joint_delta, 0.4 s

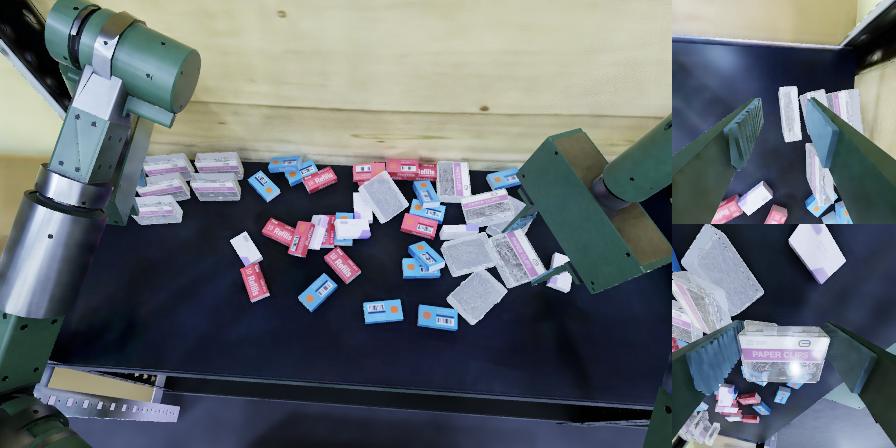R joints 125 -102 -82 -90 -9 123 61, 456 -228 70, 2 11 -99, -92 -40 -7, 67. L joints -114 -106 113 -92 28 123 -104, 508 311 88, 6 34 -94, 100 2 7, 39. Camera 233 -5 547, 47 6 -88, 6 -100 -3

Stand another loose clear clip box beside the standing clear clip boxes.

R540505445581656515228460 L532483493361376524643501
